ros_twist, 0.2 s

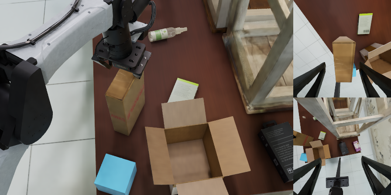R 278 -360 496, 48 0 -88, -1 -100 0, 98. L 441 67 240, 9 -3 -100, -38 -93 0, 80. Camera 0 -4 850, 51 2 -86, 1 -100 -1

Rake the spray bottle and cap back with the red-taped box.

right_twist: {linear: {x: 0.000, y: 0.000, z: 0.000}, angular: {x: 0.00, y: 0.00, z: 0.00}}
right_gripper: {position: 0.098}
left_twist: {linear: {x: 0.012, y: -0.009, z: -0.064}, angular: {x: 0.04, y: 0.07, z: 0.00}}
left_gripper: {position: 0.080}
